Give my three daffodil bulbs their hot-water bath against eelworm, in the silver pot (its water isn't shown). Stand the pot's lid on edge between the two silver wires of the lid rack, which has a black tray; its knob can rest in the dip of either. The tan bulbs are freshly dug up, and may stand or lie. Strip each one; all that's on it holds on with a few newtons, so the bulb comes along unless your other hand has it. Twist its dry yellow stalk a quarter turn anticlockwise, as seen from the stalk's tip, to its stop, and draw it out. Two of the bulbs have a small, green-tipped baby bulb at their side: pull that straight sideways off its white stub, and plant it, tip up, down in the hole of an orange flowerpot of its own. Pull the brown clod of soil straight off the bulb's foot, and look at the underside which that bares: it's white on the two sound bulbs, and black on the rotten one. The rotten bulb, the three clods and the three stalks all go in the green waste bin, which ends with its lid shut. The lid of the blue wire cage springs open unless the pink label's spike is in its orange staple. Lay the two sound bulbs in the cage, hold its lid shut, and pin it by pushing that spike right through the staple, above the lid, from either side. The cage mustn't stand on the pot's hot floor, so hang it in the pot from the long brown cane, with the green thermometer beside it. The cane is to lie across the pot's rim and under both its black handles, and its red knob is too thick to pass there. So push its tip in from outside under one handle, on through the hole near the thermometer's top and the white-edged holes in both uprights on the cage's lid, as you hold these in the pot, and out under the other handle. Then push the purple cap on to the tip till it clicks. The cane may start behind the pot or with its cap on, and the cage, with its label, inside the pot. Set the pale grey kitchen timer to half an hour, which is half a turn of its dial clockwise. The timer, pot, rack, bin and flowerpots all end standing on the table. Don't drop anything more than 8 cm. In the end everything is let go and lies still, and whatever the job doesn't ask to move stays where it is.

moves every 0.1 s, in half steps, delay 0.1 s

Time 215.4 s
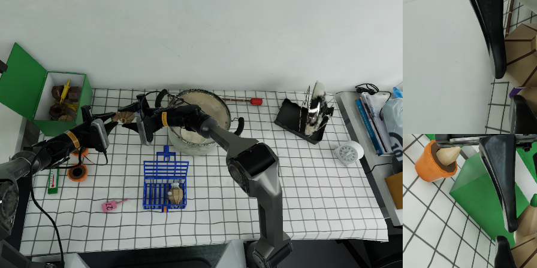C561 R461680352408537516477420555046 L456681355557535575522581445023

R502494502 L454516494494488503490
R502494504 L454518494494488503490
R502494502 L462516493496492502490
R502494502 L479510492
R500496502 L483506492
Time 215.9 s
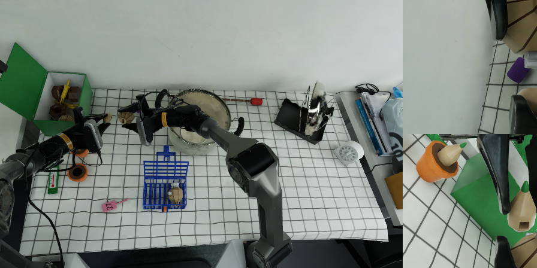C561 R461680352408537516477420555046 L450683355551538577524580445023

R500496502 L485508491
R500496500 L485508491
L491508489
L497508490
L501506490
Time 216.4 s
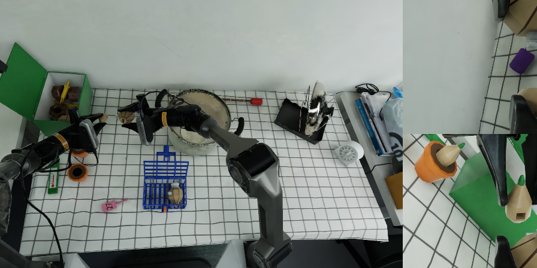C561 R461680353408537516478420555046 L447683355550538578524580445023

L501506490
L501506490
L501506490
L501504492
L498504496
hold
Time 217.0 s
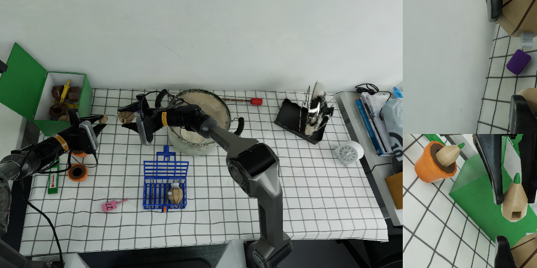C561 R461680353408537516478420555046 L447684354551538577524580445023

hold
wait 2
R494476503508502503490 L490488505502492504490
R488454505516502505490 L479476508503484506490
R483428507526506506490 L465468509505476510490
R483414511530508507490 L457462508505470512490
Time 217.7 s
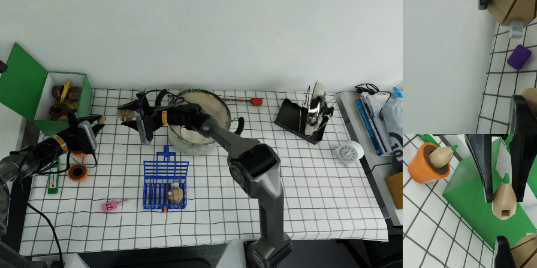C561 R461676353408534518479417552046 L445683354548539579525580446023

R479410508532508507490 L455462506505468512490
R481410506532510507490 L454470496501468512490
R484412503532512507490 L453478490497468510490
R486412501530512505490 L453482484495468510490
R486412497532514503490 L452490476491466509490
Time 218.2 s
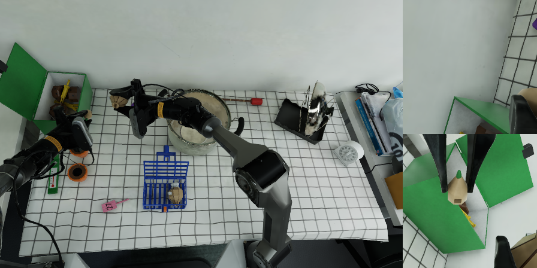C561 R457655354408524530487406532046 L434678352525542587528583452023

R489412493532518503490 L451496468489466509490
R491422493530518503490 L455500466487468507490
R494426481530520499490 L452506456483468507490
R494432471529522494490 L448510447479466506490
R496452474523520492490 L460508454482474504490
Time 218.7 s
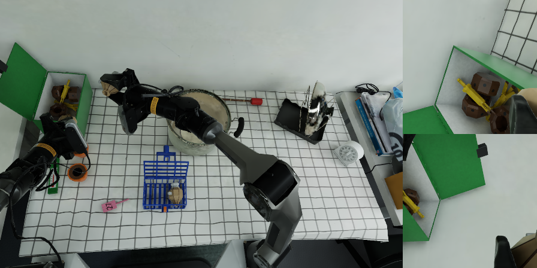C561 R455637351412514545490401511046 L424679344503551586533581451023

R500466458519518486490 L460510448480474502490
R503478442520520480490 L461510440478474500490
R503488448516518479490 L467510445480476500490
R503498438512512475490 L469508445478478496490
R508508430506508472490 L471506441476478494490
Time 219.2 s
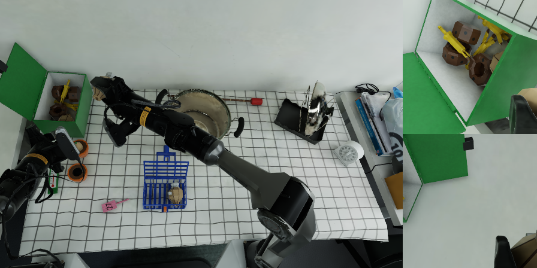C561 R455629341418515555482402499046 L416682334489562578539574446023

R513514425507506470490 L471504439475478492490
R515522421505500466490 L477502440473482486490
R519530419501496462490 L483500440472486481490
R519534425499494464490 L494492451476492480490
R522548428497492462490 L504492460478494474490
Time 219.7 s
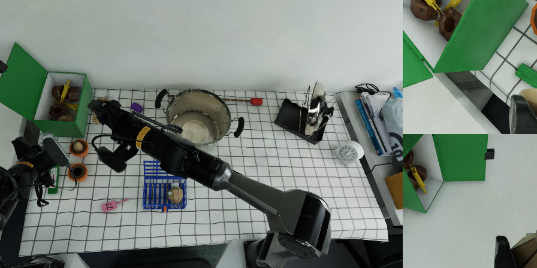C561 R457630325422528557464407496046 L411684322484576562551560439023

R524560432498490460490 L509494463479498470490
R521556448497492466490 L512494473482500472490
R524564454495492465490 L520500478485502471490
R528572456495490461490 L524508478483504468490
R525564464497490466490 L524508482485504471490
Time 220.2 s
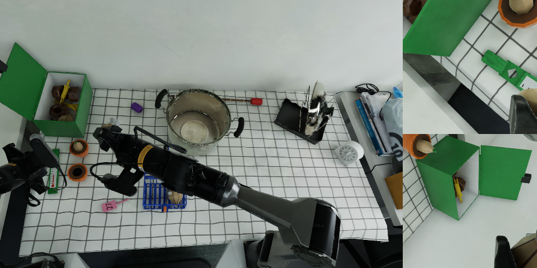C561 R462640313428547552444418496046 L411686315497586550561542433023

R527570466495492465490 L528516482485504469490
R531576469493492463490 L530520481485504467490
R531570473495492467490 L529518485487504469490
R535574473493492465490 L534518483487504467490
R538580473493492463490 L538520481485504465490
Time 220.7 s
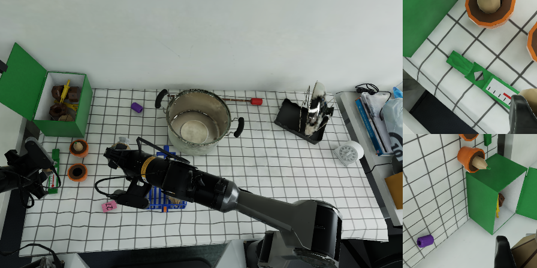C561 R468654307439565545426433495046 L414692311515590540567521429023

R536574477493494465490 L538518481487504465490
R540578479493494465490 L536514483489504469490
R544584480491494463490 L533510485490502473490
R542584482491494463490 L529506487492502477490
R546588482491494461490 L525502492495502484490
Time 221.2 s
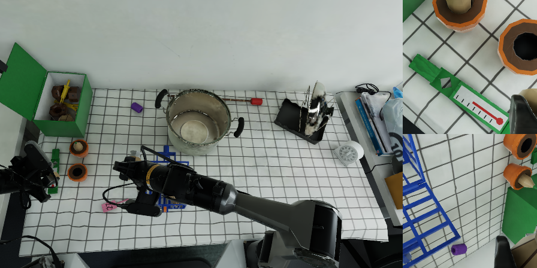C561 R475665304450577540415447496046 L418696308529590534569505428023

R552590482490494459490 L520498496497502488490
R552586484489494461490 L516496497499502490490
R552580484489494463490 L516496497499502490490
R549572486491496465490 L516496497499502492490
R547566490493498469490 L516496497499502492490
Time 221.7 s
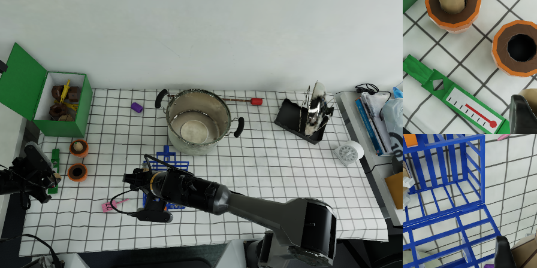C561 R485680300468588533406467495046 L419696308532589533569502428023

R543558492492498473490 L512496497499502494490
R537548493494498477490 L508498499
R533542495494498477490 L504500498
R529538494496498480490
R527536494496498482490
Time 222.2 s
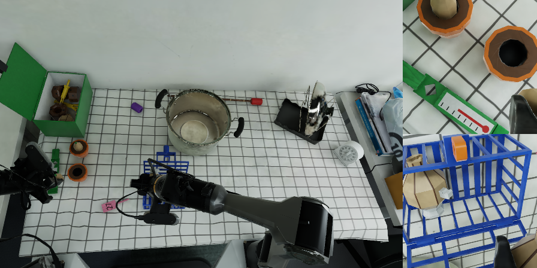C561 R489685299476592531403476496046 L420696307535588532569499427023

R527534494496498482490
R527534494496498482490
R529534494496498482490
R526532496495498484490
R522528496495498486490
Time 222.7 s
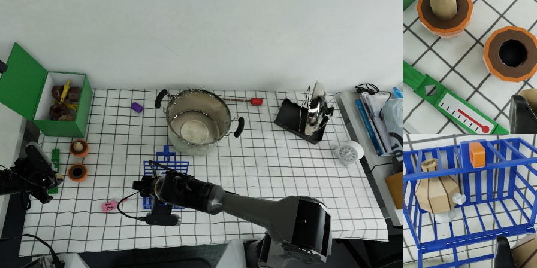C561 R492688299480593530402480496046 L420696307535588532569499427023

R518524498497498488490
R516522497497498490490
R514522497497498490490
R514520497497500490490
R510516497499500492490
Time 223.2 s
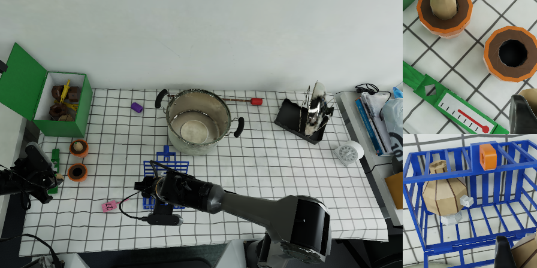C561 R493690298482594528402483495046 L420696307535588532569499427023

R508510499499500494490
R504506498
hold
hold
hold
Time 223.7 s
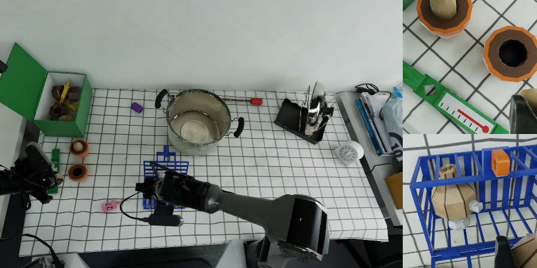C561 R494691298485595528401486496046 L420696307535588532569499427023

R498512500 L511500513
R498524500 L522502524502500498490
R496544500 L533504539
R492558501 L536502549504496498490
R488560505 L528502549504494498490
R486560505504498504490 L520500542504494500490
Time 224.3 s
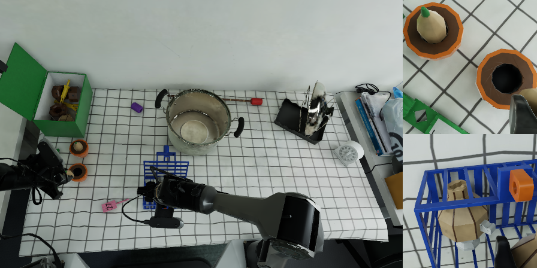C561 R496699297488596526401488496046 L427698311537588531567498426023

R486550505504498504490 L509504531504494500490
R486540505503498506490 L502508522504496500490
R488530503504498504490 L496510518
R488522503 L497512514
R492512503 L497514510
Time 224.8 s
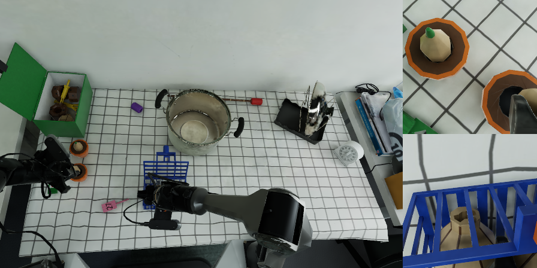C561 R495709298487596527401488496046 L429700315538587532568497427023

R492504501 L497516506
R492500501502498504514 L497518506
R492498501502498504509 L497520506
R492498501502498504507 L495518506
R494498501 L496514504
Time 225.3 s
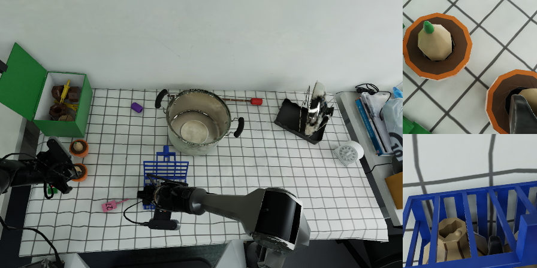C561 R494710298487595527401487497055 L429703315538587532568497427023

R496498502 L498508504
L498504504
R498484500 L498504502500498502517
R500468500 L498504502500498502517
R500442500 L498502502500498502513
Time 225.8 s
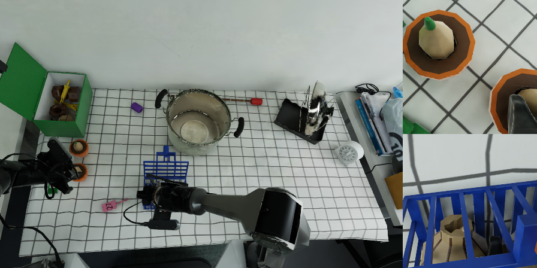C561 R494710298486595527401486496055 L429705316537587533569498427032

R500418500
R504408500498506502460
R508410501494510501460
R518424506488520505470 L496488498
R527434510483528511489 L493474493
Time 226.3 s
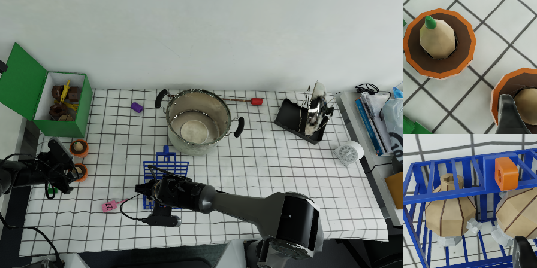C561 R494696299485595528401485498016 L429705316537587533569499427039

R533444513479536514500 L487454489
R533448511477540516500 L483436484
R532448507474540518500 L481430484
R532448505472540518500 L484432480500504502500
R530450503472542520500 L500440472501508506507
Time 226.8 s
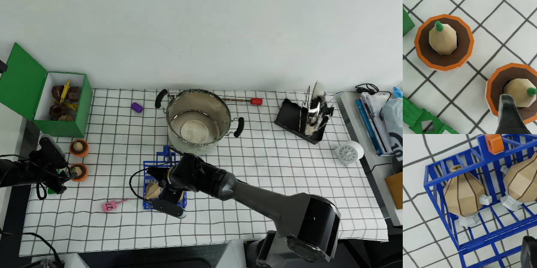C561 R500686303482597519406478525009 L427696314537587533569498428039

R526452500472540520500 L515444465503512508507
R524454502474540522500 L534460451503518512500
R522456502474540522500 L549474440501522516500
R514466499480528516500 L541488449499518514500
R510472501483526515500 L539508447493516509500
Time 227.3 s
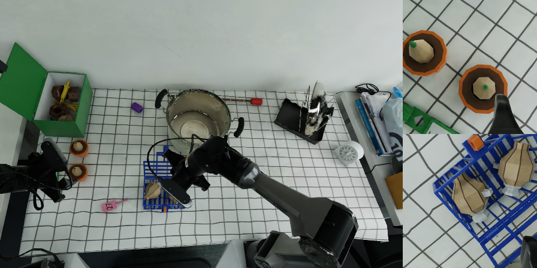C561 R506679305474596509420473553009 L432687306534588532562504421045

R510472503483526515500 L543522446491516509500
R510472505485526515500 L543528446491516509500
R509472509485528515500 L541536449491516507500
R509474511483530515500 L538542453493514507500
R509476513485528515500 L538542457493514505500
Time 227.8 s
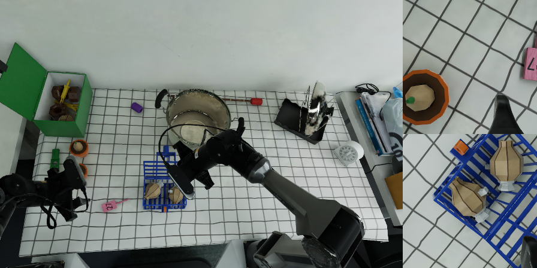C561 R509676308469595505433474569009 L443693295534592520551500414045

R508476519482532519500 L529542464497512506500
R508478527482536521500 L523540472499510508500
R507482533478540522500 L511526485501506506500
R507488535478542522500 L504512496
R503498536476542520500 L498504502
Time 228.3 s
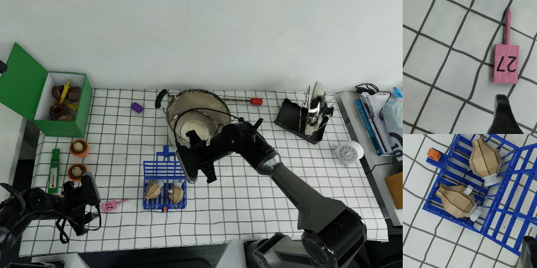C561 R512673314460591504455476586009 L449701288533593515544499410045

R501508536474538520500 L498502502
R498508526479528514500 L496502500
R496508522483522515500 L496502500
R494508520485520513500
R494510520485520513500
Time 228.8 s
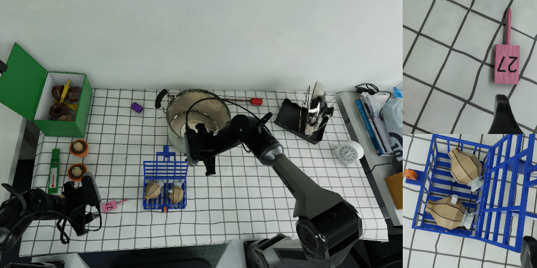C561 R514675320452588501476486596009 L449701288532593515544499410045

R494510518485518511500
R495506512489514509500
R495506512489512509500
R495506512489512509500
R495508514487514509500
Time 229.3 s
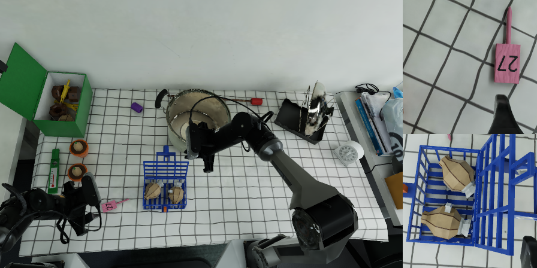C561 R513678323448585499487493599009 L449701288532594515544500410045

R495506510491512509500
R495502506493508507500
R496498504497504506500
R494496503
R496496504
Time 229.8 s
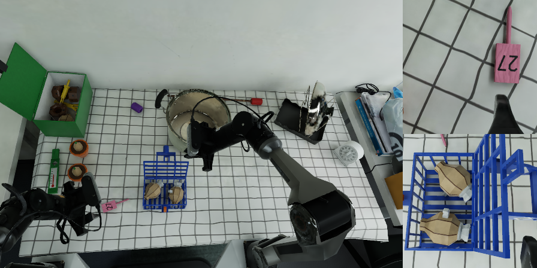C561 R513679324446584499491496600009 L449701288532594515543500410045

R496496502
R496496502
hold
hold
hold
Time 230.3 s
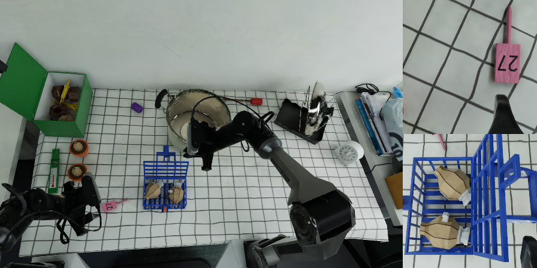C561 R513679324445583499492497600009 L449701288532594515543500410045

hold
R498512502
R496524502
R494540499
R492552497
R492540481 L504510502
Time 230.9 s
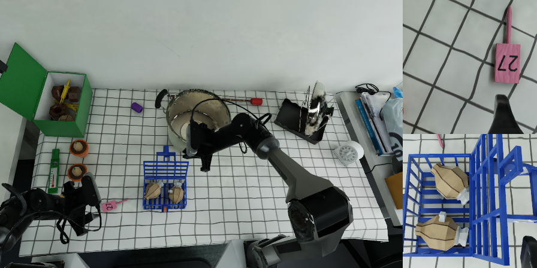C561 R513683325445583499493497600009 L449701288532594515543500410045

R493522465 L508518505
R495504445 L515532509500502498500
R498488434 L523542514
R499490424 L525548516502506496500
R499498418 L525548516502506498500
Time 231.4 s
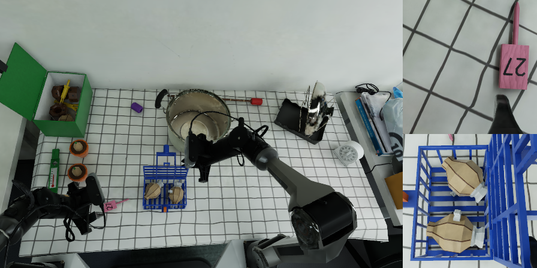C561 R513687317445584500493495600009 L450707289532594514544498410045

R499510422 L521542514
R499520426498498500500 L517534512
R500532432 L515526509
R499542438 L514520505
R501546448 L512514503
